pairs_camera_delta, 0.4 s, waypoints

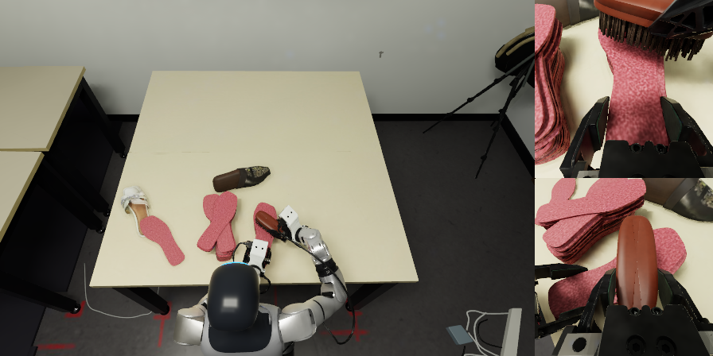R 23 171 1086, -71 -14 69, 60 -63 49, 43. L -27 252 1095, 14 -42 90, 97 23 -5, 57. Camera 1121, 2 -55 -84

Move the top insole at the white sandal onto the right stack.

R: position x=-2 y=+3 z=+1 rotation rx=-0.6 ry=-0.4 rz=+0.0 grip=-18 | L: position x=+2 y=+3 z=-1 rotation rx=-0.2 ry=+0.2 rz=+0.8 grip=-13
